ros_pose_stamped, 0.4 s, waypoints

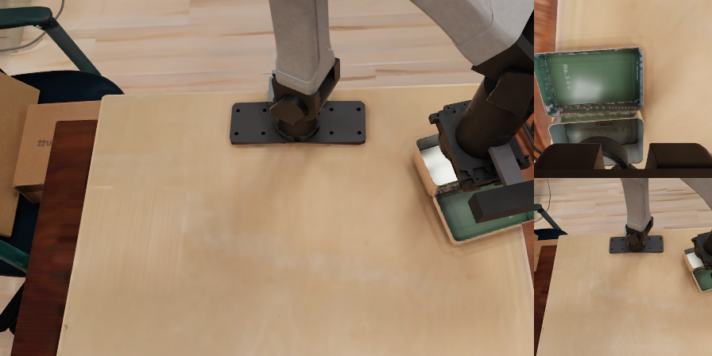R 69 198 76, -4 -6 -100, 26 -96 5, 8. Camera 446 43 745, -43 -10 -90, -5 99 -9
pose: {position: {x: 0.0690, y: 0.1975, z: 0.0756}, orientation: {x: 0.991, y: 0.132, z: -0.022, w: 0.030}}
gripper: {position: 0.0082}

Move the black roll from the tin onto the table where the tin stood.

pose: {position: {x: 0.1768, y: 0.0674, z: 0.0960}, orientation: {x: 0.997, y: 0.083, z: 0.000, w: 0.002}}
gripper: {position: 0.0000}
